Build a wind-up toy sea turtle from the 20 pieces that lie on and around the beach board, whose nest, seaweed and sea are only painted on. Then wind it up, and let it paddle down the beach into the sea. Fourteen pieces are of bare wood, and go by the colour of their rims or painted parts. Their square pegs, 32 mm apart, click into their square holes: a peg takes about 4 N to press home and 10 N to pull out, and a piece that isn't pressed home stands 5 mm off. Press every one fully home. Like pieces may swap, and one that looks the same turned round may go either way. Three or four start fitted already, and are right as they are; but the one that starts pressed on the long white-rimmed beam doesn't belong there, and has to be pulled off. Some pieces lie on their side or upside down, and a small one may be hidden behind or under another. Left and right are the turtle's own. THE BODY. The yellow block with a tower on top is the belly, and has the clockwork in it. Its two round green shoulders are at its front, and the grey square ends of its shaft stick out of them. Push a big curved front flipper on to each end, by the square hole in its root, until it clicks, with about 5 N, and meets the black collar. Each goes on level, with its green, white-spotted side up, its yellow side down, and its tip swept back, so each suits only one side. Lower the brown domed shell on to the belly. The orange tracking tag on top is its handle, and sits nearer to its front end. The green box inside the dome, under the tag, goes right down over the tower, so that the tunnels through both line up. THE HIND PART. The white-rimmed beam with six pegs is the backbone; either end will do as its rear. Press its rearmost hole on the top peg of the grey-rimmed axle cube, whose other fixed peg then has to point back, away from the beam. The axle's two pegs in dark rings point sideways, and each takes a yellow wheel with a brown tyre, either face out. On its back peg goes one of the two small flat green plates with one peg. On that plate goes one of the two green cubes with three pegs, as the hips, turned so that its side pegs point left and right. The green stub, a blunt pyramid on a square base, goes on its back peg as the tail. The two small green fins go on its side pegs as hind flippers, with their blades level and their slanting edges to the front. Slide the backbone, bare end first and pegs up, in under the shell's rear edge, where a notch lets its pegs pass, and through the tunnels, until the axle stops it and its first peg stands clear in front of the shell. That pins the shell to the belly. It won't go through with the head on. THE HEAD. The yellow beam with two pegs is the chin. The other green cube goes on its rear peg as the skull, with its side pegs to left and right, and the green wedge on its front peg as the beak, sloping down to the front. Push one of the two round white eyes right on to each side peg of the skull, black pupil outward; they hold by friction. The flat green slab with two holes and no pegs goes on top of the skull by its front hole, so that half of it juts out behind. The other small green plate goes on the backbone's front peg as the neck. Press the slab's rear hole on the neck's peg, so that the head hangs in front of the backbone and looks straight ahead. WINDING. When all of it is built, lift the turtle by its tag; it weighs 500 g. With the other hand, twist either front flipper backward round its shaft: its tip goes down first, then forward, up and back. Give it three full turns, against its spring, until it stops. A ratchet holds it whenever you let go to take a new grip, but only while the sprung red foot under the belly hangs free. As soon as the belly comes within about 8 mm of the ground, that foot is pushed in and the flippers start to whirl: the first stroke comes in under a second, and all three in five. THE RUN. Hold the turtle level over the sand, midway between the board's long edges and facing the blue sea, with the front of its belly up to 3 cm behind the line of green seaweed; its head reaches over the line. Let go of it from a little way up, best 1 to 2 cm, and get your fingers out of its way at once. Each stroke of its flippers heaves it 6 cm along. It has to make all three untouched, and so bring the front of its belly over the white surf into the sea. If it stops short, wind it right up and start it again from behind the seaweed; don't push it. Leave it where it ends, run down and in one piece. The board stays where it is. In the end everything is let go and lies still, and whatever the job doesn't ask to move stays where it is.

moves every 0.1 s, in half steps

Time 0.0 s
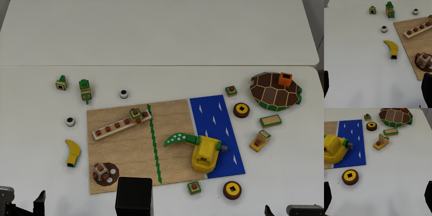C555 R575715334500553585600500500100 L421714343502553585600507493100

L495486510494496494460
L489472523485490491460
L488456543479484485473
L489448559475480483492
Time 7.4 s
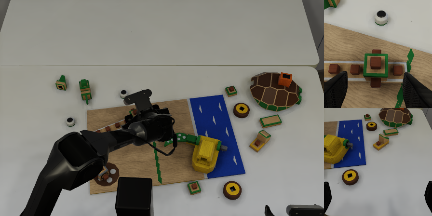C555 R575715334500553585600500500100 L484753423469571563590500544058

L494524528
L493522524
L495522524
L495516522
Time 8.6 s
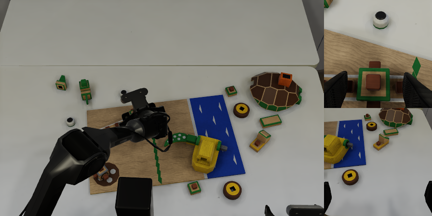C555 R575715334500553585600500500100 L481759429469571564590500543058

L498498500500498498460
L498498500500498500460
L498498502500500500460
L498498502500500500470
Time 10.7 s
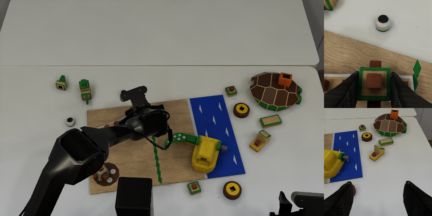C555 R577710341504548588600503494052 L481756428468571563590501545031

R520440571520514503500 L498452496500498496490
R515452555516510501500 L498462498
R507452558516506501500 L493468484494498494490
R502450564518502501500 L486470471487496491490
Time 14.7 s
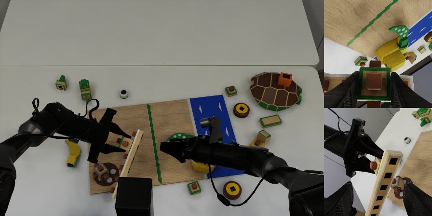C555 R504718376408524532538574555052 L478731385571569512534451580031

R467514478484482509500 L504488470496494468490
R465510486488486509500 L502488470498494468490
R465510490488488507500 L502488470498494470490
R472510496494494502500 L501484476500492468490
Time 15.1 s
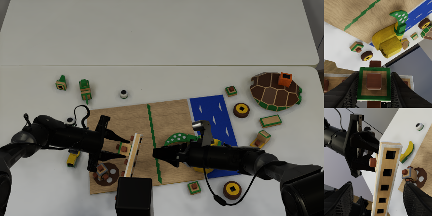C555 R499721373405522523531580552052 L478730380581557513523448582031

R478508503 L499482482502490470490
R482506509 L499482484504488472490
R491506511 L497482490505488476490
R495504510 L498484492505490480490
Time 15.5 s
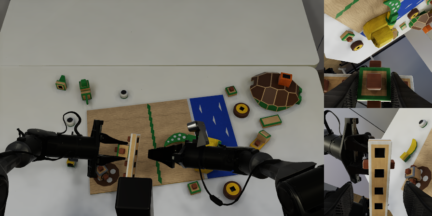C555 R496722373405522522530581551052 L478728378587545519511444582031

R498502508 L498488496503494488490
R498500508 L500494496502496492490
R500500504 L502496496
R500498500 L502498494
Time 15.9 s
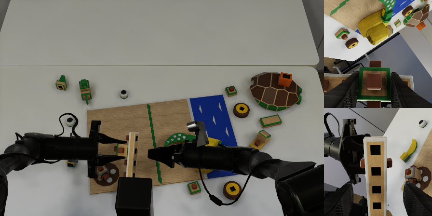C555 R496722373405522522530581551052 L478727378589541521507443582031

L500500496498500498490
L500504498498500500490
hold
hold
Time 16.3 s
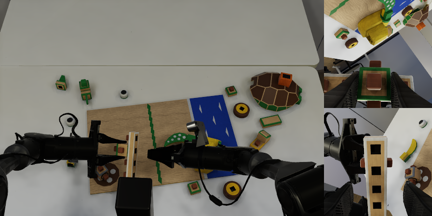C555 R496722373405522522530580551052 L478727378589541521507443582031

hold
hold
hold
hold
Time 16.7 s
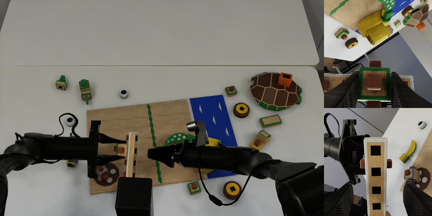C555 R496721373405522523531580552052 L478727378589541521507443582031

hold
R476506505
R459510510502500502500
R449510515
R465508516
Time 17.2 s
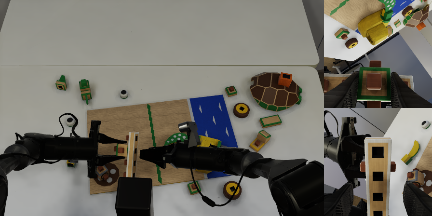C555 R490723374405521522530580552052 L478727378589541521507443582031

R471506516
R471506514
R471508514
R474508509
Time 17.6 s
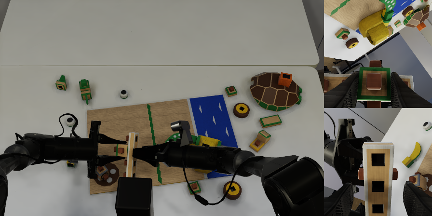C555 R486724375405521523531580552052 L478727378589541521507443582031

R480506509
R482504509
R482504509
R482504509
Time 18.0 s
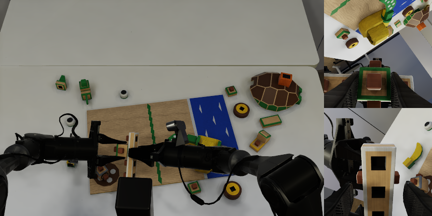C555 R484724376405521523531580552052 L478727378589541521507443582031

R488504509
R492502508
R496500502
R498498500500498502500
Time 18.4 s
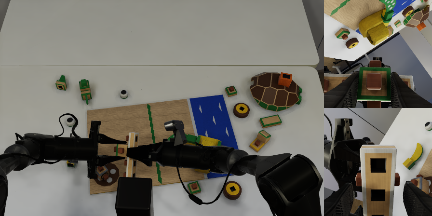C555 R483724376405522523531579552052 L478727378589541521507443582031

R498498500500498502460
R498498500500498502460
R496500498500498502463
R496498498500498502470
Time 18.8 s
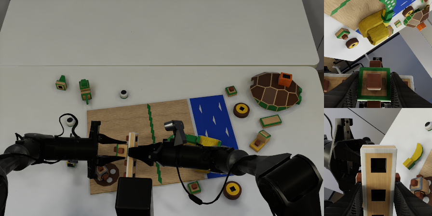C555 R483724376405521523531579552031 L478727378589541521507443582031

R498498498500498502470
R498500500500498502469
hold
hold
R496498498
R496498498
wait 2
R508496498500502500490
R518494495500508498490
R524490493500510496490
R528490492498512496490
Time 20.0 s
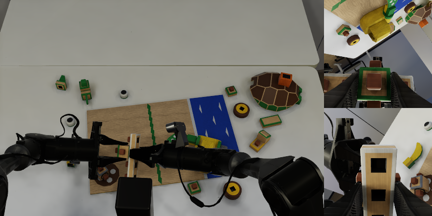C555 R484723374406522525532579552031 L479727377590540519508443582031

R532490496498514496490 L494504508
R534490498498514496490 L491506513500494504490
R538490500498516494490 L489508515500492506490
R540490502498516494490 L485510519500490506490
